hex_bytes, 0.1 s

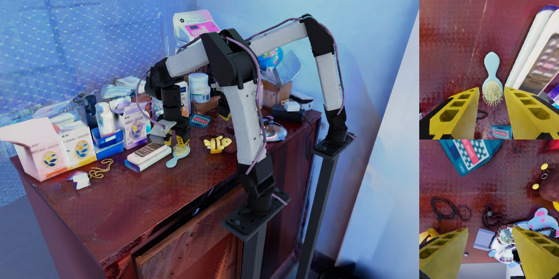R 89 492 1048, -9 99 11, 69 -2 73, 72. L -113 497 839, 1 100 -4, -93 2 37, 39. Camera 564, 0 50 87, 100 0 0

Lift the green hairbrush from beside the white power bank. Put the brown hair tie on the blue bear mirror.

8097E880480D7EF7E03D58018027FB80080080098F
